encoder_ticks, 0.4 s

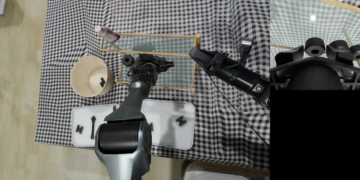R joints 41 161 -115 -27 -43 111, 483 223 367, 51 86 -1, 0 1 100, 9. L joints 9 143 -80 2 6 -1, 497 371 196, 45 6 -89, -15 99 -1, 55. Camera 296 211 931, 11 31 -95, 8 -95 -30
2517,3876,744,1745,1554,3314,9,2152,3675,1138,2069,2120,2035,55

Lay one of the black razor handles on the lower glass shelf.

2519,3877,744,1746,1556,3313,0,2153,3668,1133,2031,2113,2073,67
